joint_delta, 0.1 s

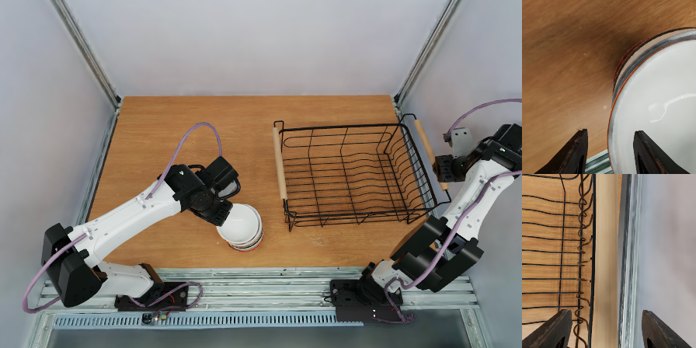R joints -44 82 82 -62 -18 -45, 282 -507 231, 53 -10 -84, 5 -99 15, 47. L joints -47 77 68 -68 -2 -19, 183 111 158, 17 -14 -98, -49 -87 4, 32. Camera -151 2 941, 51 -1 -86, -1 -100 1

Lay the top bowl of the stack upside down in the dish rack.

R500500500500500500501 L508505504502515500468
